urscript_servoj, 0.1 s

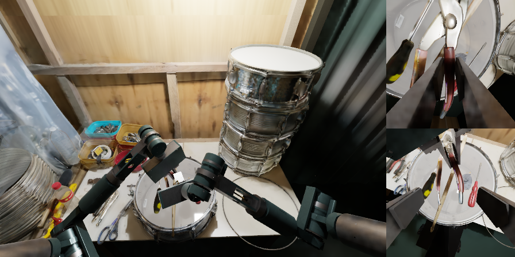R joints -53 100 30 -102 5 101 44, 436 50 284, 53 23 -82, 39 -92 -1, 78. L joints -116 -103 137 -96 -12 107 -94, 529 81 237, 16 -20 -97, 61 -75 26, 14. Torso joints 196. Base. Camera 106 0 834, 78 0 -63, -1 -100 0
servoj([-0.9268, 1.7503, 0.5155, -1.7732, 0.0895, 1.7655, 0.7613]) # right
rq_move(6) # right
servoj([-2.0293, -1.7912, 2.3997, -1.6685, -0.2112, 1.8681, -1.6334]) # left
rq_move(210) # left
set_torso([0.196])
set_base([0.000, 0.000, 0.0000])

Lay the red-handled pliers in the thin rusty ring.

servoj([-0.9268, 1.7499, 0.5130, -1.7634, 0.0891, 1.7514, 0.7613]) # right
rq_move(5) # right
rq_move(255) # left
set_base([0.000, 0.000, 0.0001])
